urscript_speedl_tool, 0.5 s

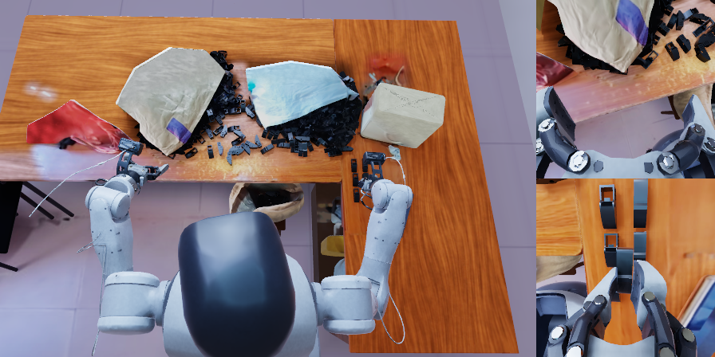R 377 1263 391, -5 88 48, 100 7 -3, 14. L -383 1138 427, 24 60 76, 96 -4 -27, 126. Camera 1323, 1 95 30, 100 -1 0

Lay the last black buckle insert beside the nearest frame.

speedl(in_tool([-0.080, 0.026, -0.005, 0.03, -0.08, -0.06]), a=5) # right
rq_move(255) # right
speedl(in_tool([0.000, 0.000, 0.000, 0.00, 0.00, 0.00]), a=5) # left
rq_move(0) # left
